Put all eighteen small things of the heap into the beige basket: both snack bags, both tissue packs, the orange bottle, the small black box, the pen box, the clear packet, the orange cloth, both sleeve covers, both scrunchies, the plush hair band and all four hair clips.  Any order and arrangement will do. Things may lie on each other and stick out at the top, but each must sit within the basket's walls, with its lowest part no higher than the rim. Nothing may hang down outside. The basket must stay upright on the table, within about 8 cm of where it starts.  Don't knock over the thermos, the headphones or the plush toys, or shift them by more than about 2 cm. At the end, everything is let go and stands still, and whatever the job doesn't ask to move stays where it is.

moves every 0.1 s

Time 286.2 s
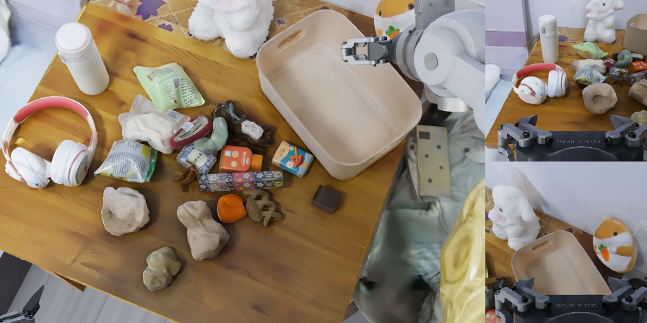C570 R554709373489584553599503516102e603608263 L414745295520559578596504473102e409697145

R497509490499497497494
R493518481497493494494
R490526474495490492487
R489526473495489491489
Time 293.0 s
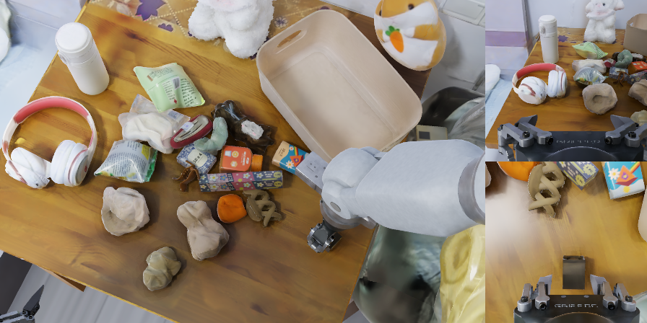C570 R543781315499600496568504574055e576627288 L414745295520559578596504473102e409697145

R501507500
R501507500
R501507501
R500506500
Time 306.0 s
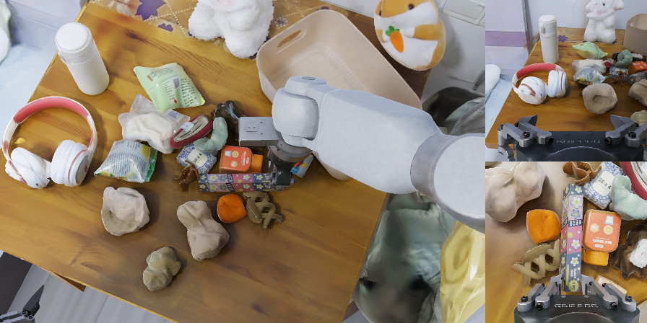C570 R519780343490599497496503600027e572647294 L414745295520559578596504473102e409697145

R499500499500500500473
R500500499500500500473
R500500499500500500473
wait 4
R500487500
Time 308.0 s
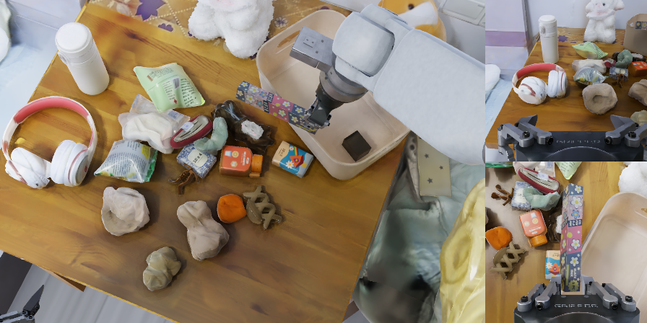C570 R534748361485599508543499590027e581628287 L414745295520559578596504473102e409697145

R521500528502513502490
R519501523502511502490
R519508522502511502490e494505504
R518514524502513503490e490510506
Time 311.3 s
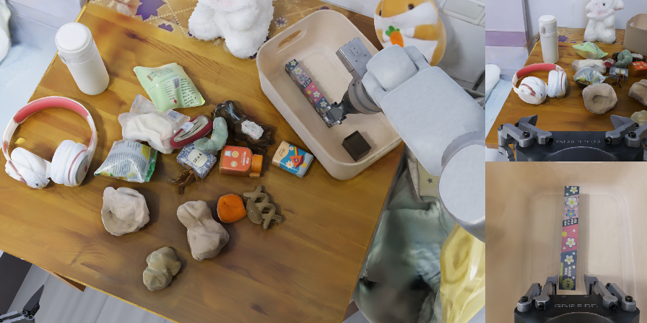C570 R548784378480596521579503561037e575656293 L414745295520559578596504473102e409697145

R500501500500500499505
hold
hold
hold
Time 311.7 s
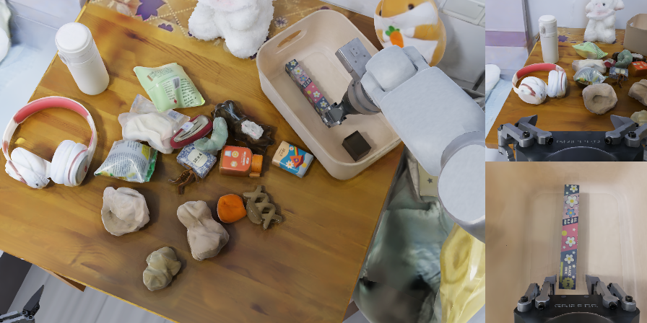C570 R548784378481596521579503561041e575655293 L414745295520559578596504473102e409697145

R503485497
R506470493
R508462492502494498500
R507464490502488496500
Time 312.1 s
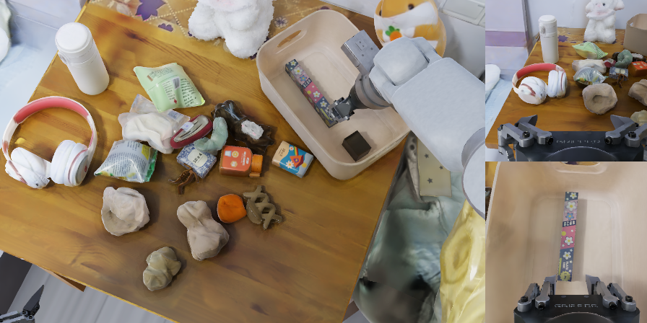C570 R550773376482596521575499566041e578645292 L414745295520559578596504473102e409697145

R502471487502485494500
R502474490503483493500
R500478488502482493500
R498479488502483493500
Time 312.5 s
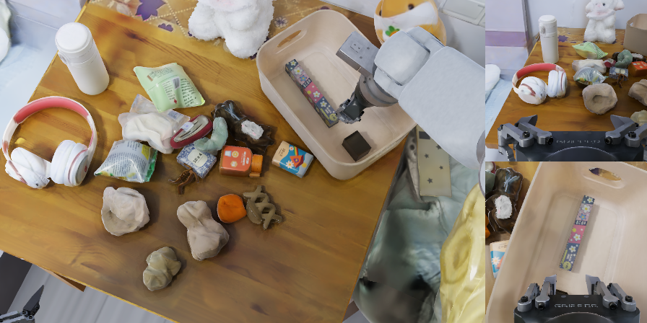C570 R552764373486597521559491580041e578634290 L414745295520559578596504473102e409697145

R495480487502483493500
R494482486502482493500
R492485486501482493500
R491486485501482493500e501484493
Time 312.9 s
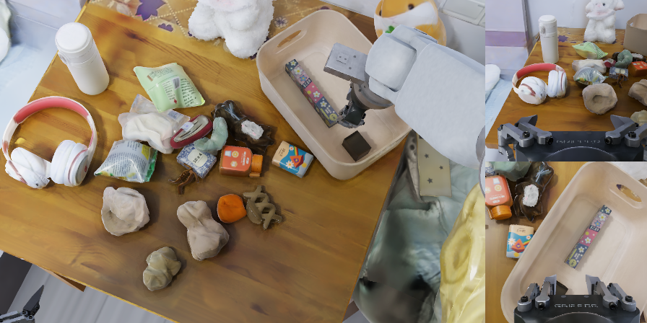C570 R550756368492597521532482593041e575624287 L414745295520559578596504473102e409697145

R490488485501482493508e504487493
R487489484501483495508
R486492485501483494514
R485494485501482493510
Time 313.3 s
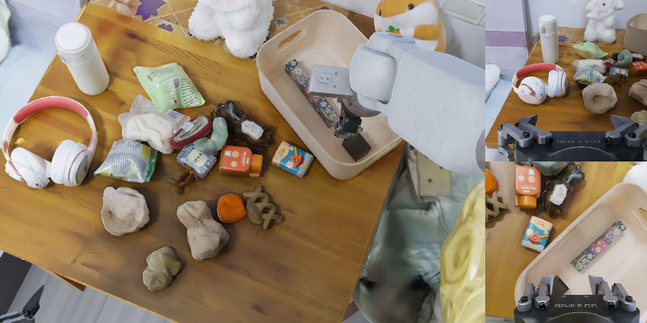C570 R547753363495598522509479597050e574619285 L414745295520559578596504473102e409697145

R485496484501482493515e499494497
R486497485500482493511e504497497
R483499484500483494515
R483499486500482494510
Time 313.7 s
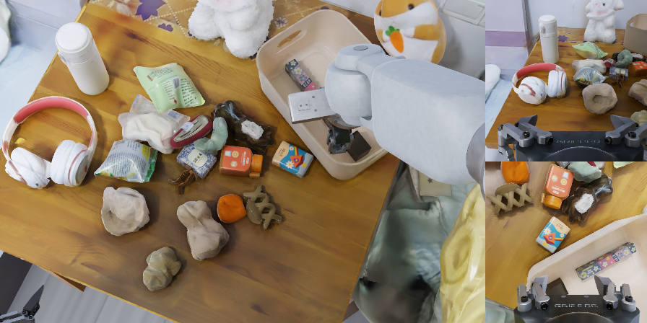C570 R542751358500597522482478596067e573616284 L414745295520559578596504473102e409697145

R482501485500481493515e496498500
R486502486500482493511e500502501
R481504484499483495513
R483504485499483494508
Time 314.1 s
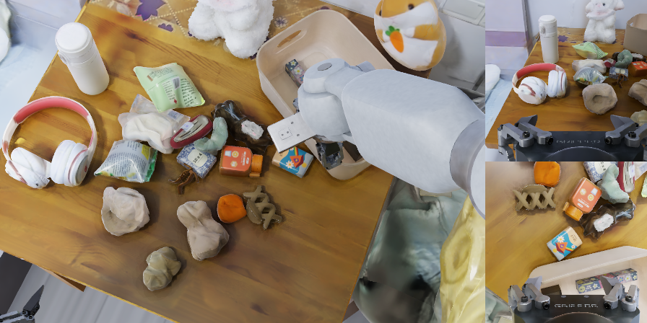C570 R536752354504597523455481588083e570616285 L414745295520559578596504473102e409697145

R483506486499482493505e494504504
R486508486499482492500e499509505
R483513486498483494500
R483514487498482494500
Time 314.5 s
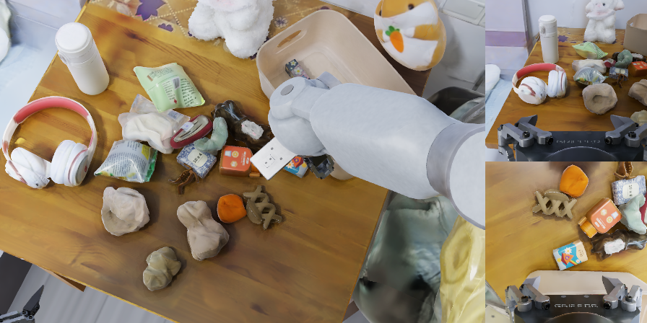C570 R529755349509597524430489571087e566618287 L414745295520559578596504473102e409697145

R487518490499482493500e492515508
R491521493499482493500e497520510
R491526494497483494500
R494525499498484494500
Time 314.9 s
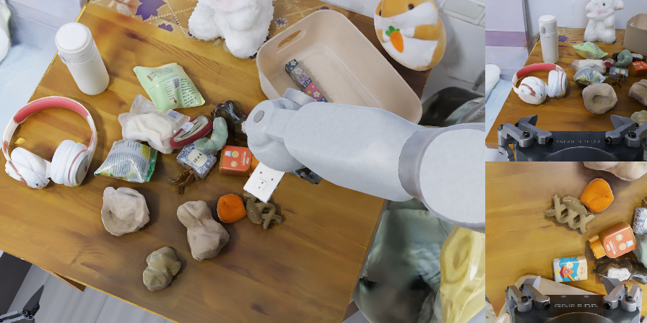C570 R525763347512596525413498550087e562624290 L414745295520559578596504473102e409697145

R498516501499490496500e502520507
R501514502499496498500e513523506
R500515503499499500500
R500516503
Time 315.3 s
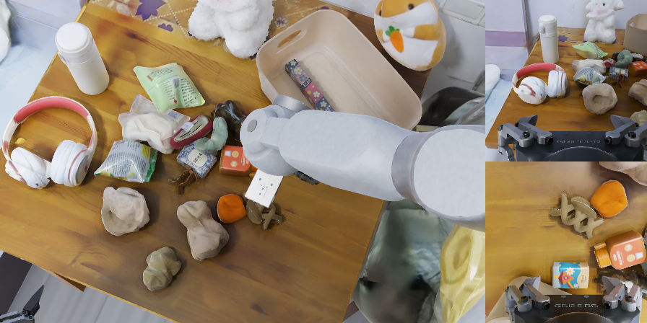C570 R526770348514596524410502544087e564632292 L414745295520559578596504473102e409697145

R500512503500498500500e512520504
R500509503e516521503
R499509500
R499508502500500500500
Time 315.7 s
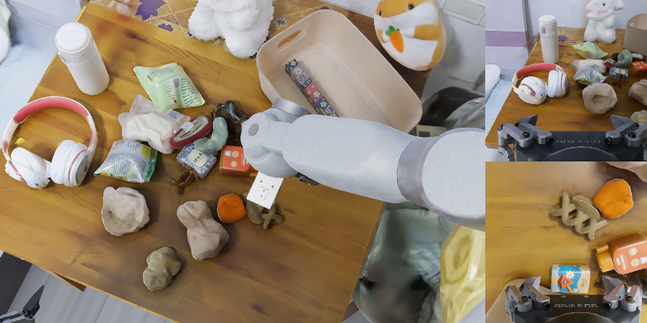C570 R526774349514596525409502542087e567638293 L414745295520559578596504473102e409697145

R500507502e511518501
R500507502500499499500e514521501
R499506500
R499503501
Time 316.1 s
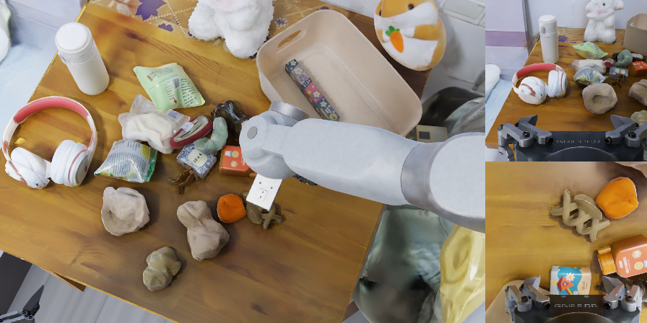C570 R526776350515596525409503541087e570643294 L414745295520559578596504473102e409697145

hold
hold
hold
R502502503505501498496
R504505506511503495500
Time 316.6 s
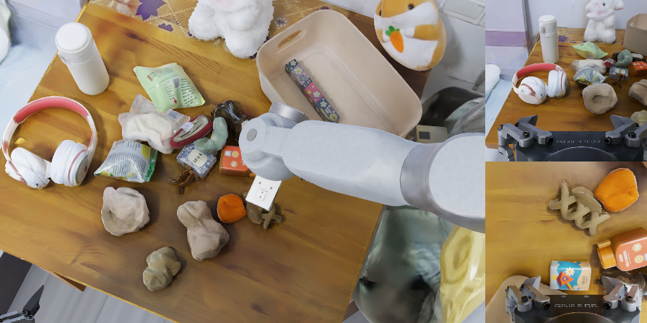C570 R527776352517594530410503543086e569644294 L414745295520559578596504473102e409697145

R504510503512502493492
R502512502512502493494e493521504
R504513505508501495495e501525502
R501516501
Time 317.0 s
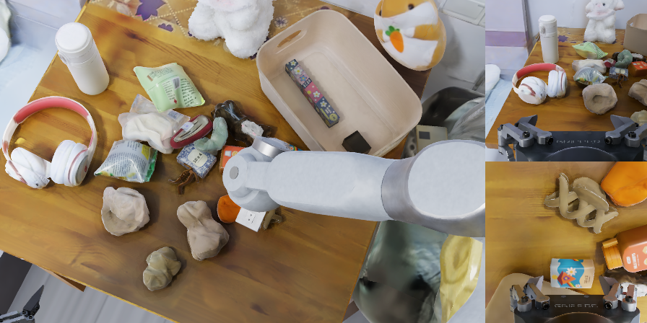C570 R528779353525587542411504545079e566650295 L414745295520559578596504473102e409697145

R504512505501501500500
R504508506
R503508504501501499500
R502507504e505515499
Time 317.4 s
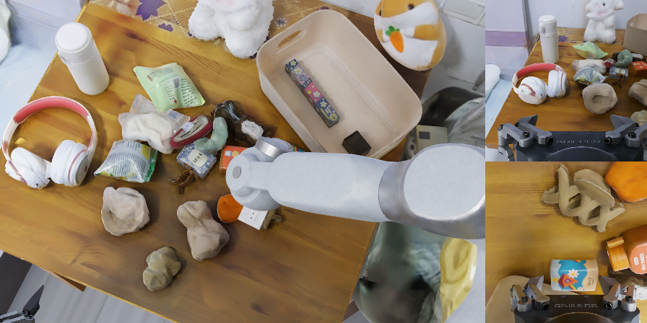C570 R530783356526586544411504546078e566654295 L414745295520559578596504473102e409697145

R501507503e506516499
R502508502501501500500
R503505503
R501503501500500500460
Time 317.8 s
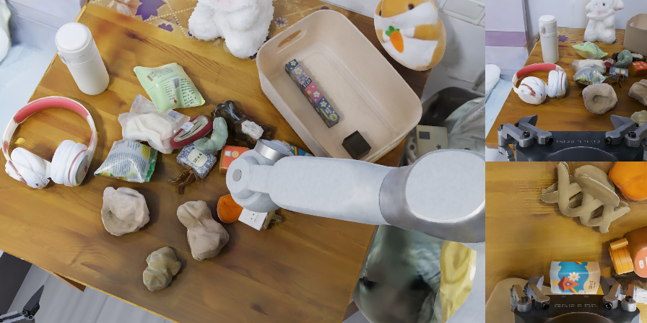C570 R530786357527585544412504547078e568658295 L414745295520559578596504473102e409697145

R499501500500500500460
R499500500500500500460
R499501500500500500460
R499501500500500500460
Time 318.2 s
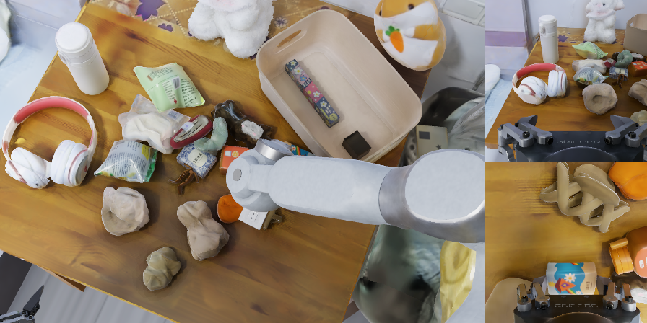C570 R530786357527585544412504546067e567658295 L414745295520559578596504473102e409697145

R499500500500500500460
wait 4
R498487498
R497473497
R495456498
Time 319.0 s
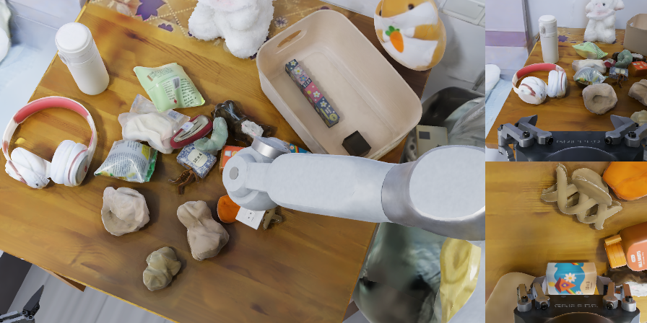C570 R529781356527586544411505546067e568655295 L414745295520559578596504473102e409697145

R496447498500502501490
R497443500499505502490
R500443502498507502490
R513450510497508502490e520478491
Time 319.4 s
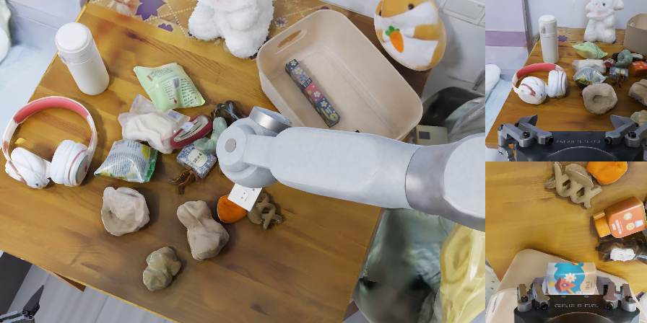C570 R529759354529588538415505553067e572641293 L414745295520559578596504473102e409697145

R524456517497509502490e524485491
R534479521498510502490
R533497522498509502490
R532509518497508501490
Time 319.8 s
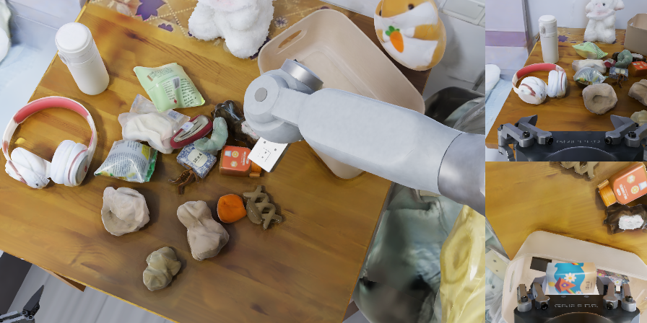C570 R539752360530590532421505561067e579639291 L414745295520559578596504473102e409697145

R532513519498508500490
R532517518498509500490
R531520516498509500490
R530520517498508500490
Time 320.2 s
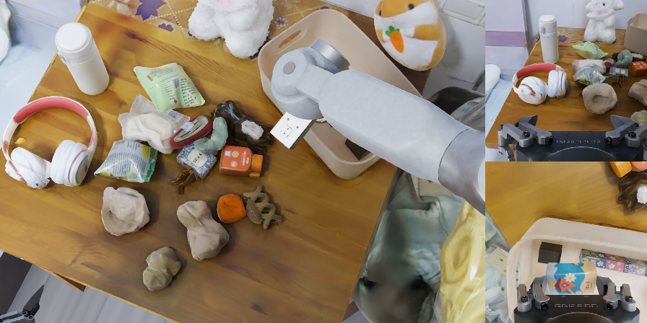C570 R551759367533591524429508570067e579646292 L414745295520559578596504473102e409697145

R529521516498508500490
R528521516498508500490
R527523515498507500490
R526524515498507500490
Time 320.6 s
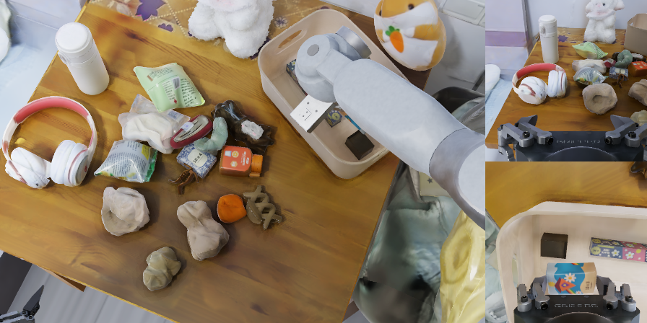C570 R561768373535592518436510576067e577655293 L414745295520559578596504473102e409697145

R523523514498506500490
R516514510499504499490
R511513507500503499490
R507515504
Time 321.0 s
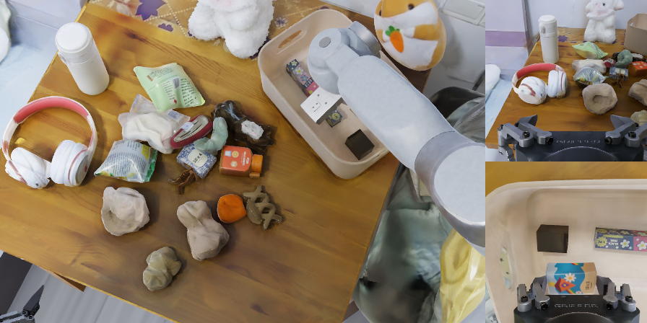C570 R567775376536592514440511579067e573662294 L414745295520559578596504473102e409697145

R506516502500502500490
R506512502
R504509503500502500490
R504508503
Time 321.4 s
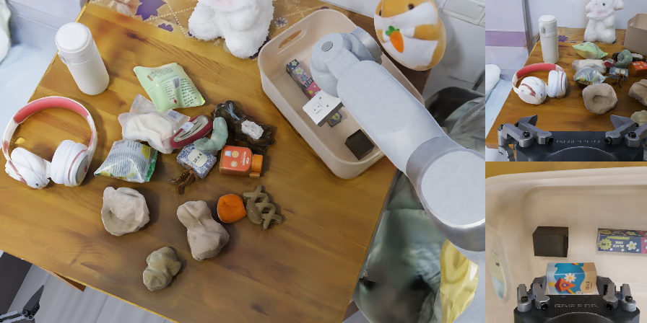C570 R568780377536592513441512580067e570667294 L414745295520559578596504473102e409697145

R504507502
R504507502
R504507502500501500490e491504501
R503506502e490503501
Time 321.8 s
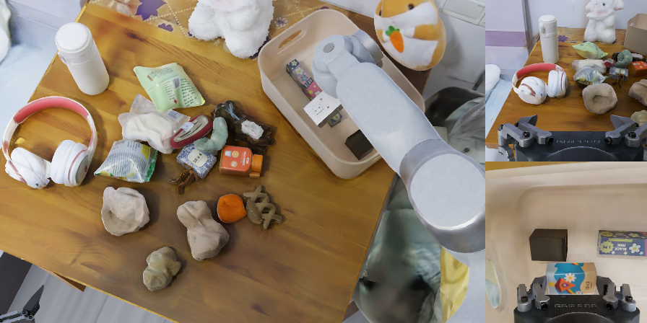C570 R569783377536593512442511581067e568669294 L414745295520559578596504473102e409697145

R504501503
R503500501
hold
hold
R502499501
R502499501
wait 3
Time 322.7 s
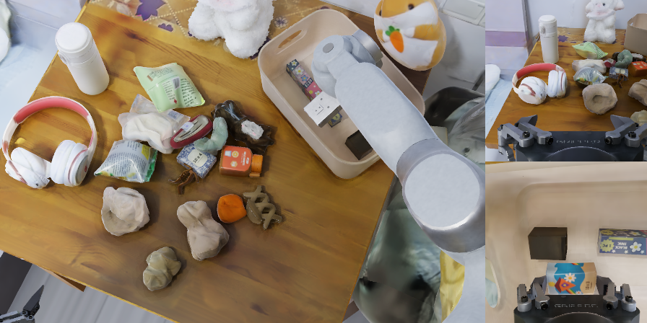C570 R569783377536592513442512581067e567669294 L414745295520559578596504473102e409697145

R501500500500500499516
R501500500500500499516
R500500500500500500514
R498500500500500500505
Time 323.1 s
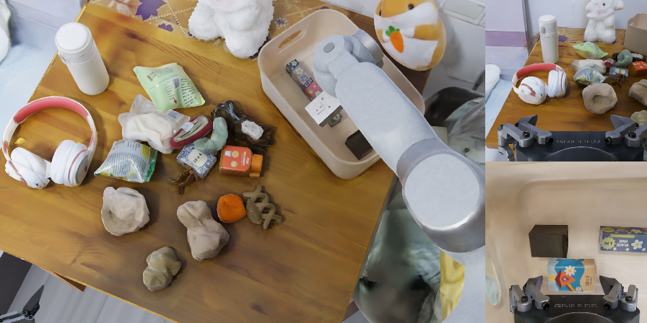C570 R570783378537592513442512581081e567669294 L414745295520559578596504473102e409697145

hold
hold
hold
R495486497
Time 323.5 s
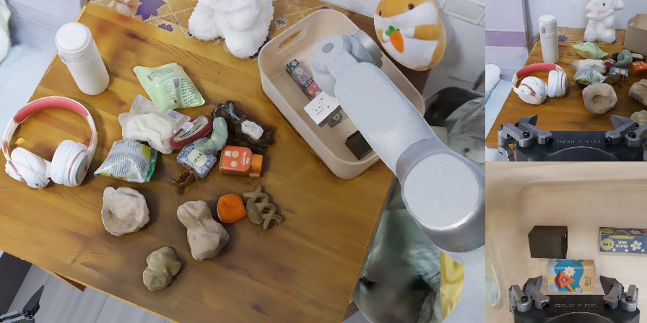C570 R569782377537592513443512581081e568667294 L414745295520559578596504473102e409697145

R489471495
R483456495502505503500
R481451492503510506500
R480455489504513508500
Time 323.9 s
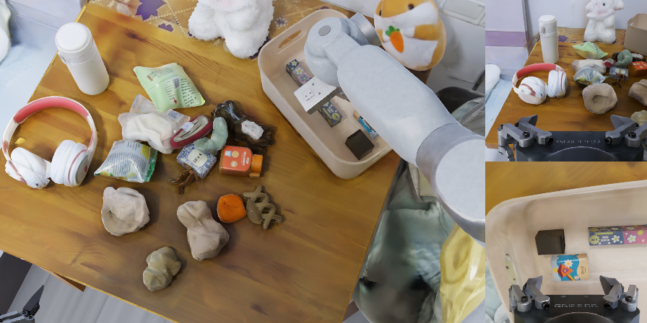C570 R564769375535593512449508585081e572657294 L414745295520559578596504473102e409697145

R479462487505515508500
R477470483505516509500
R476474481505516509500
R476479479504516509500e518480492
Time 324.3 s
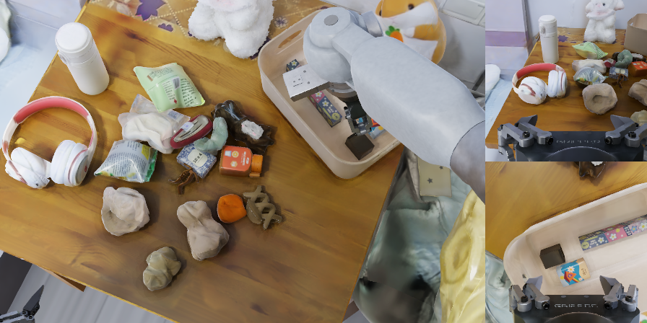C570 R554755367525596511474496596081e582647291 L414745295520559578596504473102e409697145

R475483478504516509500e516483492
R477488477504516508496
R477492475503516509500
R476496474502516509494
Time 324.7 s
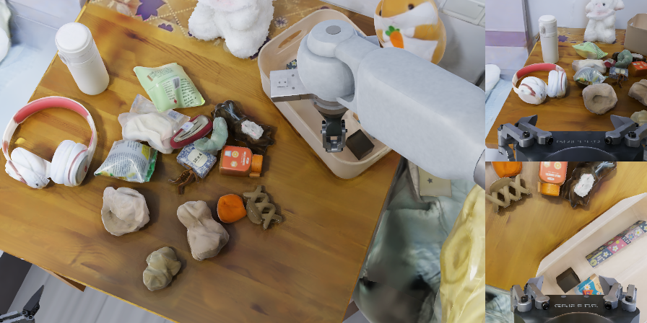C570 R543752357514599510500490599078e585639288 L414745295520559578596504473102e409697145

R482497476503516507500
R486499476503517505494e464443494
R486502473502519505500e470457493
R486505473501518505494
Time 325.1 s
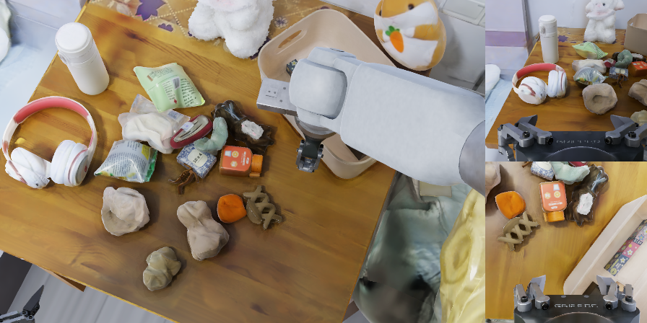C570 R534752347505599511527488596072e575622286 L414745295520559578596504473102e409697145

R484507473500516505500
R481510472499517507494e494492498
R480511472499517507500e494494499
R480514473499516506500
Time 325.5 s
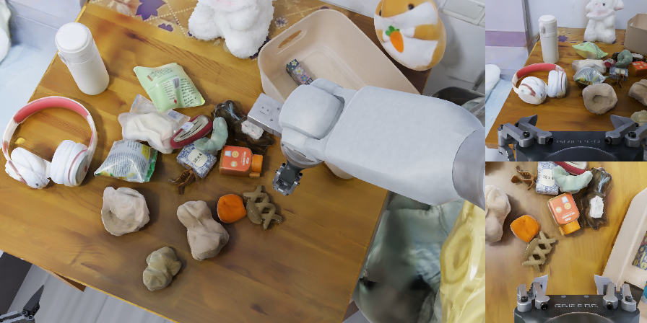C570 R526756338499599510549492587067e573618285 L414745295520559578596504473102e409697145

R479516473498516505500
R485512481498510504500e493501502
R487516485498509504500e490504504
R488521487498512503500
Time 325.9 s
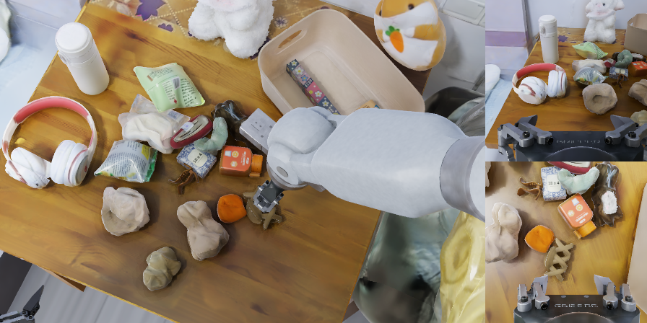C570 R518762330493599509567498575066e571621287 L414745295520559578596504473102e409697145

R488522484497511502500
R491520490498506501500
R494518497499503501500
R497518499499503501500
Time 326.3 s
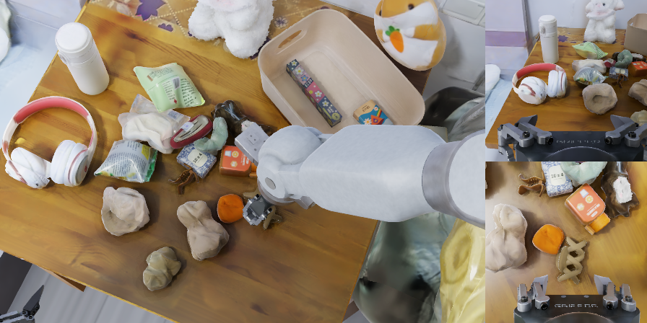C570 R515770326492599506573502568066e569627290 L414745295520559578596504473102e409697145

R499514501499503500500
R499512500
R499509501500502500500e506513503
R500508500e508513502
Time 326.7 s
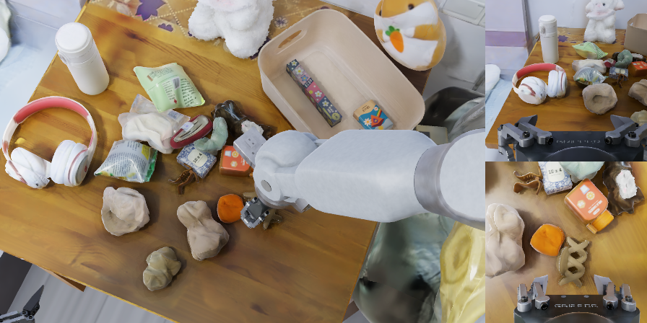C570 R514775326492600506575502566066e569631291 L414745295520559578596504473102e409697145

R499507500
R499507501499501500500
R499507502499502500500
R498504501
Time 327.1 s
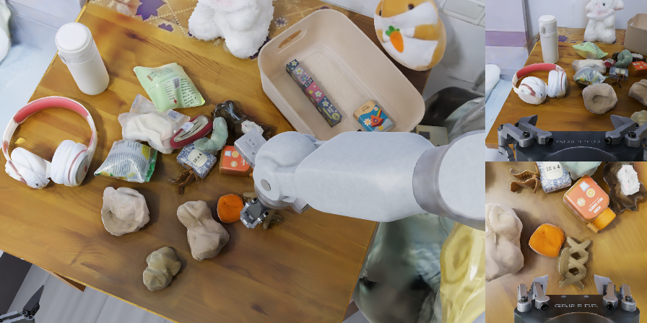C570 R514777326492600505576503565066e570634292 L414745295520559578596504473102e409697145

hold
hold
hold
R498504503501504501500
R497509504501509502500
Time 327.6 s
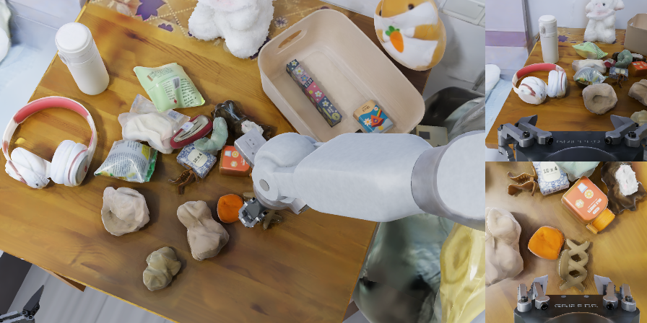C570 R513778327492600506578503563066e570635292 L414745295520559578596504473102e409697145

R498513502500507501500
R500512501
R500509502e507515501
R500508502e509515501
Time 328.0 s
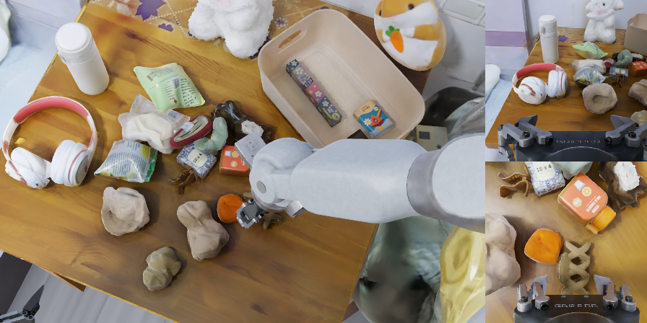C570 R513783327492599506581503559066e570640293 L414745295520559578596504473102e409697145

R499508501500502501500
R500507501
R501507501
R501505502
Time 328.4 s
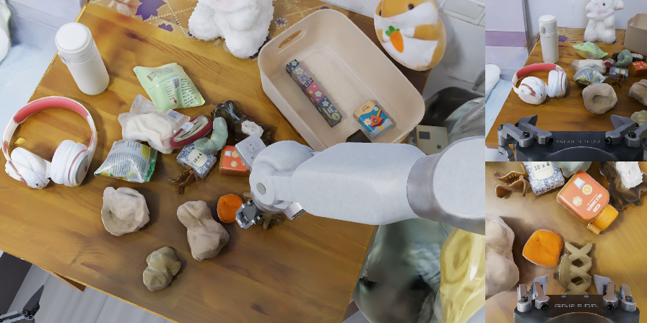C570 R512786328491599506582504557066e571644294 L414745295520559578596504473102e409697145

R501503501500501500460
R501501501500501500460
R501500500500500500460
R501501500500500500460
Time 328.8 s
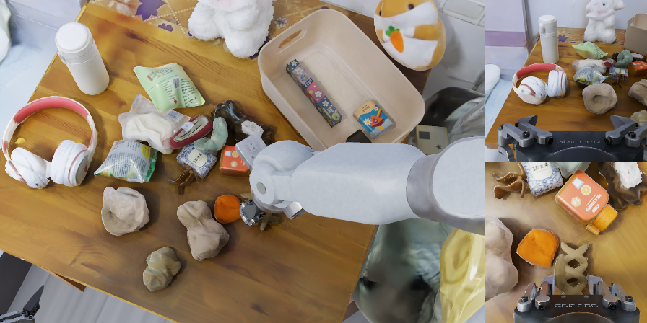C570 R512786328491599506582504557045e571644294 L414745295520559578596504473102e409697145

R501501500500500500460
R501501500500500500460
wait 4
R502485500
R502469500
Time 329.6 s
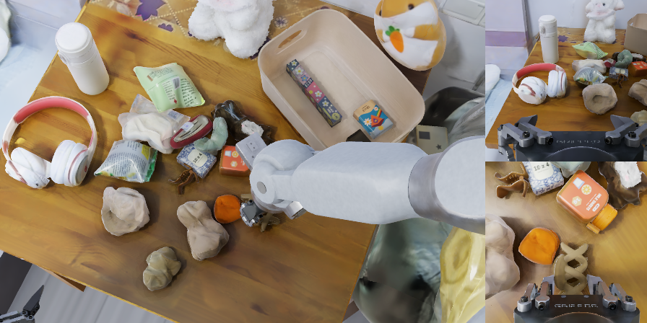C570 R512785327491599506582504557045e571643293 L414745295520559578596504473102e409697145

R509453509498498502490
R516447515497495504490
R529450527498496505490
R533455531498496506490
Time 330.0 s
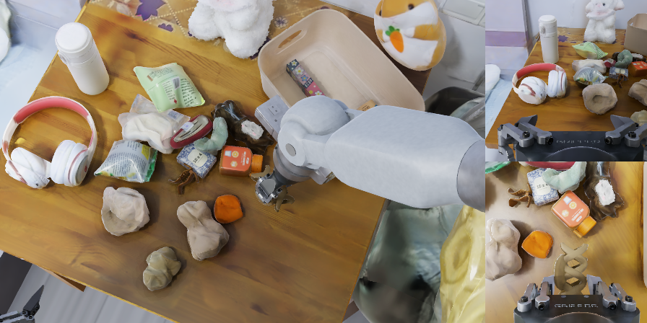C570 R519764333484599500577513563045e579630288 L414745295520559578596504473102e409697145

R539462534497496506490e494464489
R545465538498495504490e489472493
R543476536499496502490
R536485531499498503490
